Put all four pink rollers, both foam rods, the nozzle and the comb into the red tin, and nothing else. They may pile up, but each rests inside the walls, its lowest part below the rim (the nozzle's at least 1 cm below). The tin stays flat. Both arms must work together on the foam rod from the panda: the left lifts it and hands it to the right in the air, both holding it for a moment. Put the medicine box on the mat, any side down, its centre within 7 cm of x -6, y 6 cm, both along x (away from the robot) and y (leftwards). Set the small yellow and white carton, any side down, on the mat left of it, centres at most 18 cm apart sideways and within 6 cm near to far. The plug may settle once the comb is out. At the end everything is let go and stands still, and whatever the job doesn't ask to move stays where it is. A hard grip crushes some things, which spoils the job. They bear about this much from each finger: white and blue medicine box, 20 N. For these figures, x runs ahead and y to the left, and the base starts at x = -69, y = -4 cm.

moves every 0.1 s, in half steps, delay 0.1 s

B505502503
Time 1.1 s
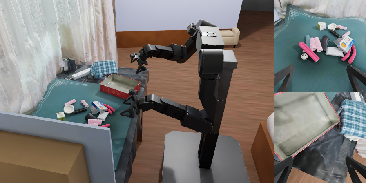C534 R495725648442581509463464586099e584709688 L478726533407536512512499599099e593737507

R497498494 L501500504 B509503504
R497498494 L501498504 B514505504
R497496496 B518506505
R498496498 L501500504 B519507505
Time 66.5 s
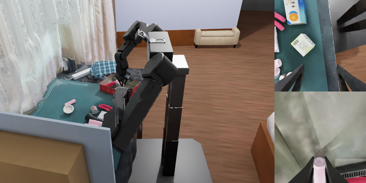C534 R475758639500600500428500430030e500661689 L485734531507596525595501469060e474686441

hold
hold
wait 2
R500482500
R500466500
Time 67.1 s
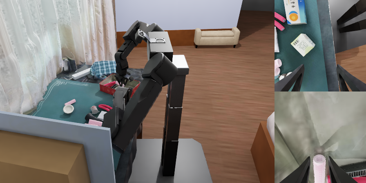C534 R475758639501600500428500430033e500660689 L485734531507596525595501469060e474686441

R496428498
R486396494
R462386472502498512500
R456400442502498510500
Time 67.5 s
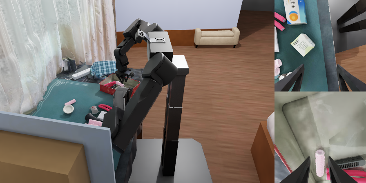C534 R477744637505600501427505431033e498659689 L485734531507596525595501469060e474686441

R441440400498494510500
R433472376496492510500
R441492376496492504500
R445496388500494502500
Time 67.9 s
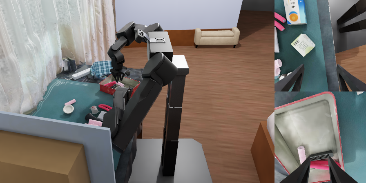C534 R468736615502600500430501429033e483662681 L485734531507596525595501469060e474686441

R443494390
R443494386500496504500
R443494388500494504500
R443494388
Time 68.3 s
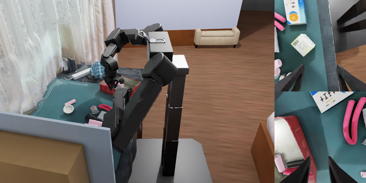C534 R458737592501600499432500427033e463667663 L485734531507596525595501469060e474686441

R451506406
R458518428e445494420
R474528466502500500500e470496454
R478528492
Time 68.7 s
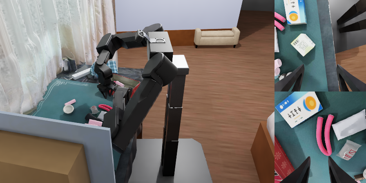C534 R452741576501600499433500426033e451669649 L485734531507596525595501470060e474686440

R486520504
R496514504
R504508500
hold
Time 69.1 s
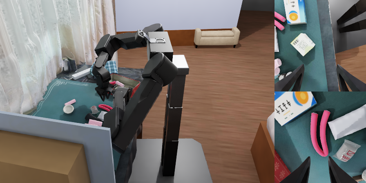C534 R450743576500600500433500426033e450670646 L486734531507596525595501470060e474686440

hold
hold
R504504498500490500526
R506510496500480500526
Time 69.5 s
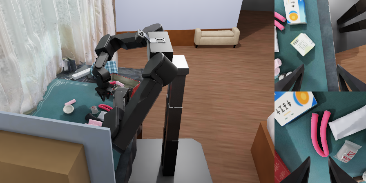C534 R450744576499600501435500424043e450671646 L486734531507596525595501470060e474686440

R504530494500488500515
R500542496
R502536500
R498526500
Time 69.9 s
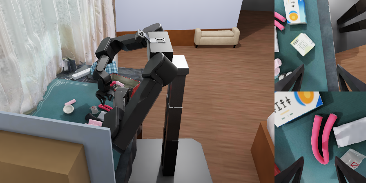C534 R452751576500600501440501420058e451675644 L486734531507596525595501470060e474686440

R494520498
R498522496
R500520498
R496514498
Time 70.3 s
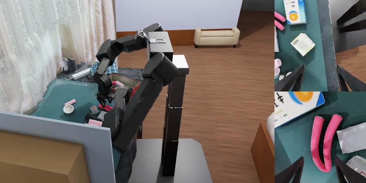C534 R451755576500600501440501420058e452679644 L486734531507596525595501470060e474686440

R496512498
R496512498
R498512496
R498510496
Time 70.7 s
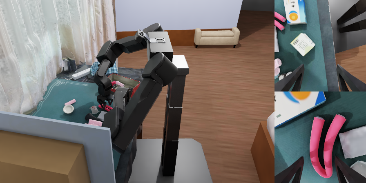C534 R451758576500600501440501420058e452681643 L486734531507596525595501470060e474686440

R496504498
hold
R494496498
R496496498
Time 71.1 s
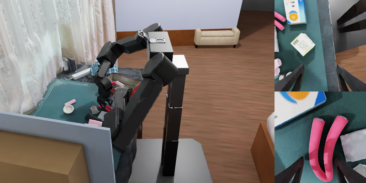C534 R451759576500600501439501420058e453681643 L486734531507596525595501470060e474686440

R496498498
hold
hold
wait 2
R500500500500500500460
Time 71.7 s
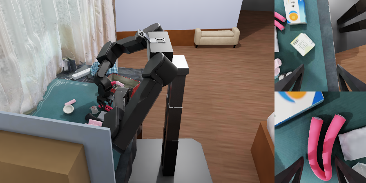C534 R451759576499600501439500421058e453681643 L486734531507596525595501470060e474686440

R500500500500500500460
R500500500500500500460
R500500500500500500470
R500500500500500500470
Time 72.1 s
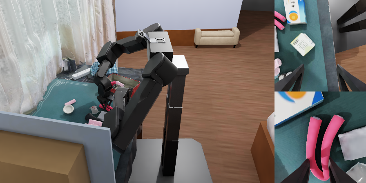C534 R451759576499600501439500421032e453681643 L486734531507596525595501470060e474686440

R500500500500500500470
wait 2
R500480500
R500460500
R498422502
R490388508
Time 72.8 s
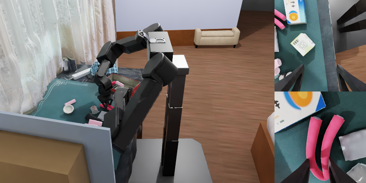C534 R453753575503600500438502421031e452678645 L486734531507596525595501470060e475686440

R493388550500500508490
R507408602502504506490
R526452646504510502490
R528478652504510504490
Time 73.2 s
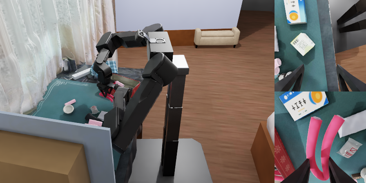C534 R453737588500600500437500422031e457666657 L486734531507596525595501470060e475686440

R532490648502512502490
R538494645500514500490
R540512641500514498490
R536524636500512500490
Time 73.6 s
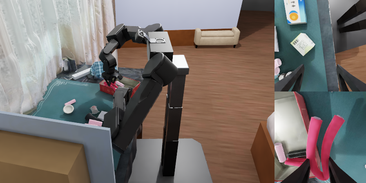C534 R457737616497600501432499426031e476662677 L486734531507596525595501470060e475686440

R531548590500510498490
R525562548500508498490
R514558514
R510546504
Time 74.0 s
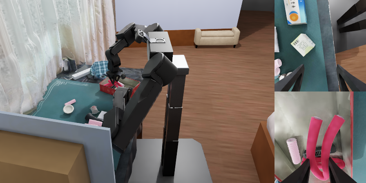C534 R462748630498600502429500430031e490663685 L485734531507596525595501469060e474686441

R500530500
R506522496
R508512500e490496496
R508508500e490492498
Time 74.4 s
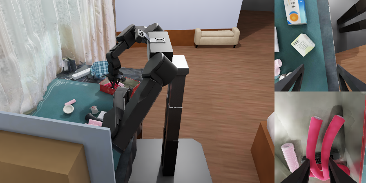C534 R462752629498600501428499431031e490666684 L485734531507596525595501469060e474686441

R506502502
R490492500
R492492500
R494494500
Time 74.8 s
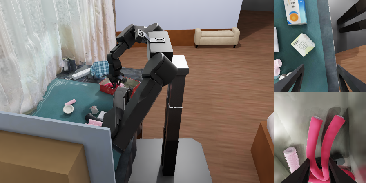C534 R463753630499600502428500430031e489665684 L485734531507596525595501469060e474686441

R496496500
hold
hold
hold
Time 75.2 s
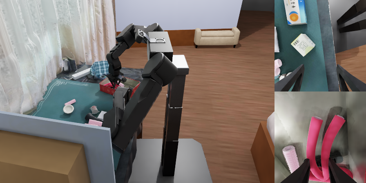C534 R462753630498600502428500430031e489665684 L485734531507596525595501469060e474686441

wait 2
R500500500500500500523
R502500500500500500523
R500500500500500500520
hold
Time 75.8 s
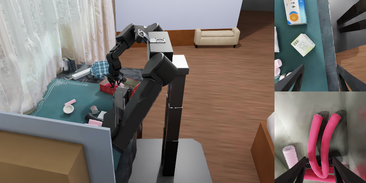C534 R462753629498600502428500430051e489665684 L485734531507596525595501469060e474686441

hold
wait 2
R500482500
R500462500
R482430498500508500500
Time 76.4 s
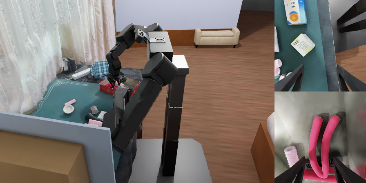C534 R463750629500600502428501430051e488663684 L485734531507596525595501469060e474686441

R472406488496516500500
R428424484492538504500
R410456479488556498500
R398490481488564494500
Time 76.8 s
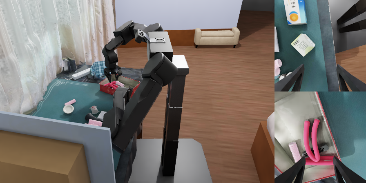C534 R455736624504600493413500450051e485659683 L485734531507596525595501469060e474686441

R400504469486560492500
R406508465484558494500
R404508467484560498500
R408506467482562500500
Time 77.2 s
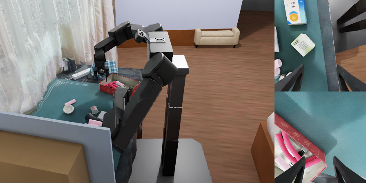C534 R436736616502598479400500492051e479659679 L485734531507596525595501469060e474686441

R408504463482560500500
R410504459482558502500
R412508457480558504500
R422514455480558504500
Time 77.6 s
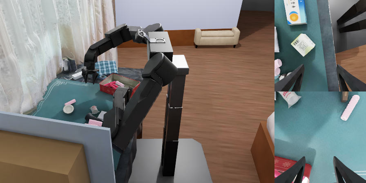C534 R416734609486594469407498536051e474663675 L485734531507596525595501469060e474686441

R422516455482558506500
R432522454484546506500
R444530452486536506500
R466540466492522502500
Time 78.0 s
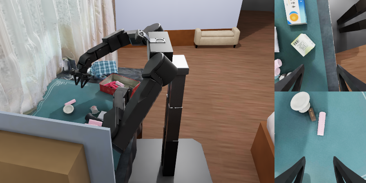C534 R400736601468589467426498567051e470670670 L485734531507596525595501469060e474686441

R484546476496508498500
R494538492
R498532498e502526490
R504522498
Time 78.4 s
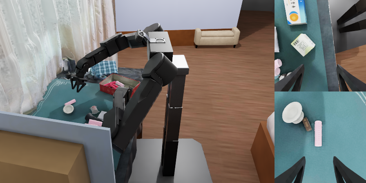C534 R397741599467588468428498569051e467674666 L485734531507596525595501469060e474686441

R506516494
R506510494
R506510494
R506510496
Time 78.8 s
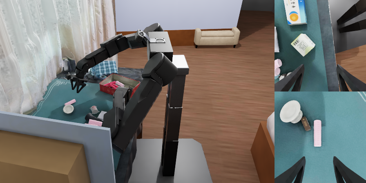C534 R397742598467588467428499570051e467676666 L485734531507596525595501469060e474686441

R504506496
hold
hold
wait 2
R492526490500500500488
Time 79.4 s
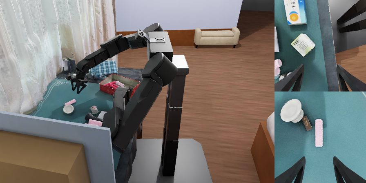C534 R398743598468589467428500570051e467677664 L485734531507596525595501469060e474686441

R484544482500500500488
R490544480500500498493
R494538486
R494536496
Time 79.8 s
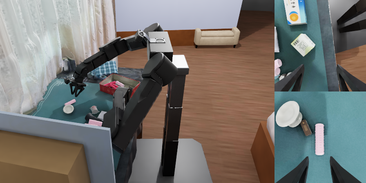C534 R395748594466588466428499570039e465680660 L485734531507596525595501469060e474686441

R494538496
R498534492
R498526494
R500522496
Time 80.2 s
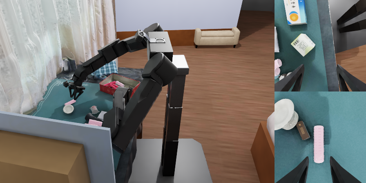C534 R393753593467588466429500570039e463682657 L485734531507596525595501469060e474686441

R500522498
R502522496
R500522496
R502520496
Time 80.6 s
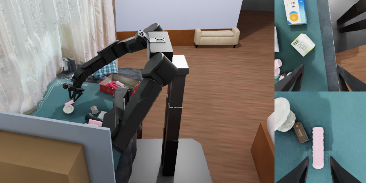C534 R392756592466588466429500570039e462683656 L485734531507596525595501469060e474686441

R504514500
R506510502
R506506502
R506506502
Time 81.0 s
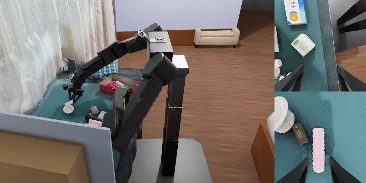C534 R392757591467588466429500570039e462684655 L485734531507596525595501469060e474686441

R506508502
R506506502
R504504502
hold
hold
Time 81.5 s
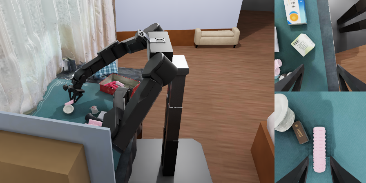C534 R392758591467588467428500570039e461684655 L485734531507596525595501469060e474686441

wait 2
R500500502500500500461
R500500502500500500461
R500500502500500500475
R500500502500500500483
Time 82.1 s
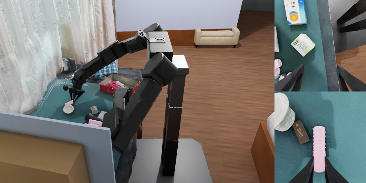C534 R392758591467588467428500569018e461684655 L485734531507596525595501469060e474686441

R498500502500500500483
R498500504500502500483
R498500504
hold
R500482500
R500464500
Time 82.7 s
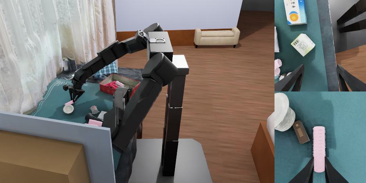C534 R392758592468589467428499570018e462683655 L485734531507596525595501469060e474686441

R498422494
R496390500
R508366526498496508490
R530366542498494510490
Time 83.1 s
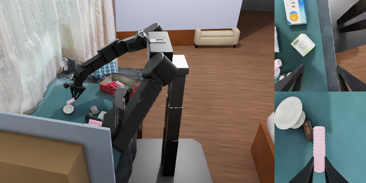C534 R396746591471590468427501569018e465679661 L485734531507596525595501469060e474686440

R569416567498490506490
R589452573498488504490
R599474581500490502490e595472583
R609490577500488498490e601474575
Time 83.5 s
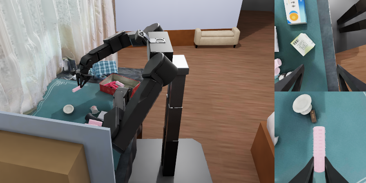C534 R410735605471590466423500564018e477670675 L486734531507596525595501470060e475686440

R611494575500488498490
R603486579502490502490
R603484583504488502490
R607490581504488500490
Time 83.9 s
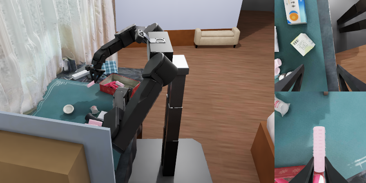C534 R432735621476590464418501557018e495662687 L486734531507596525595501470060e475686440

R603502579504490500490
R607512579504490498490
R581540557504494496490
R552558535504496496490
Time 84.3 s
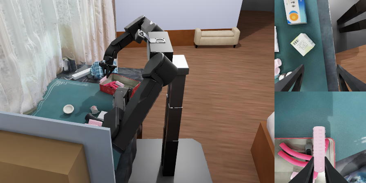C534 R449738636477591465414498551018e508653692 L486734531507596525595501470060e474686440

R522556510
R506550502
R496532492
R498522490
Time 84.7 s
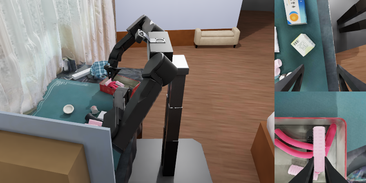C534 R453746638479591465414499551018e510653693 L485734531507596525595501469060e474686441

R498510494
R498506496
R500504492
R500504492
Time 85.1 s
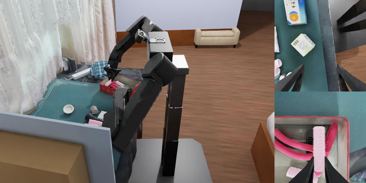C534 R453747638478591465414499551018e509654692 L485734531507596525595501469060e474686441

R500504492
R500504492
R500504494
R500502496
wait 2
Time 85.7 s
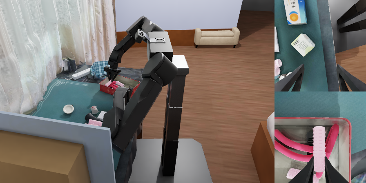C534 R453748637479591465414499550018e509654692 L485734531507596525595501469060e474686441

R498500500500500500540
R498500500500502500540
R498500500500502500540
R500500500498500500530
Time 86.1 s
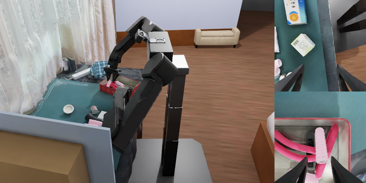C534 R452748637478591465414499551057e509654692 L485734531507596525595501469060e474686441

R500500498498500500516
R500500502500500500507
hold
hold
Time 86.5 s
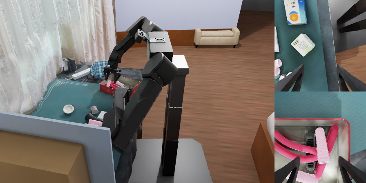C534 R452748637478591464414499551072e509654692 L485734531507596525595501469060e474686441

hold
R500480500
R500460500
R494426478502496502500
R486398458504492506500
R471410412504486514500
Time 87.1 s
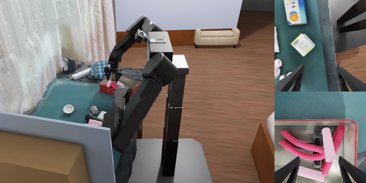C534 R454741633484592466413503549072e507655692 L485734531507596525595501469060e474686441

R473448376506480514500
R481476338502472510500
R477478318498468510500
R477480336502470510500
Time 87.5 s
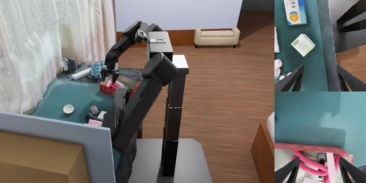C534 R450736609483594470408496539072e496665686 L485734531507596525595501469060e474686441

R479484346504474510500
R481486344504474510500e395586405
R483484344502472510500e397576391
R479486346500476510500
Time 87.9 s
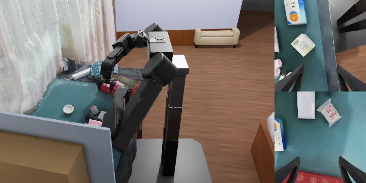C534 R448736579485595472403491521072e475681668 L485734531507596525595501469060e474686441

R467490358506478512500
R467494360508478510500
R469496356506478510500
R469506382506482510500e427484382
